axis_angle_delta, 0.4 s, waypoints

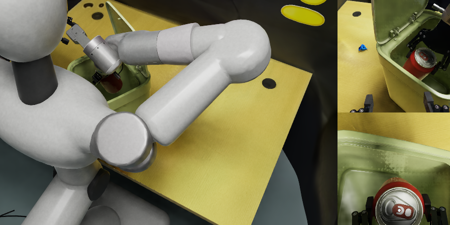R 281 79 254, 37 41 -83, 92 -28 27, 64. L 308 225 343, 26 -83 -50, -96 -29 0, 68. Camera -247 -454 1049, 51 28 -82, 49 -87 0

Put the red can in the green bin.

right position: -0.3 -0.1 -3.7; rotation: 0.29 0.36 -0.89 25.9; gripper: 5.8
left position: 0.0 0.0 0.0; gripper: 7.1
